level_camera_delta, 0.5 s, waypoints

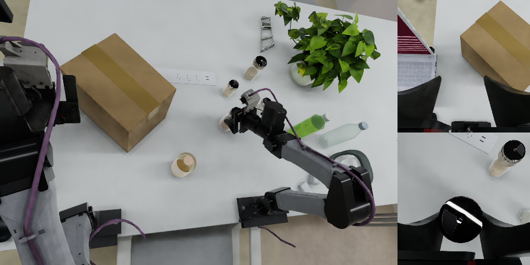R 365 777 378, -46 59 67, 82 -1 57, 56. L -185 537 251, -10 55 83, 99 0 12, 87. Camera 852, 27 90 35, 96 -28 0

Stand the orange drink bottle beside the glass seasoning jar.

R503497497501500500531 L500500500
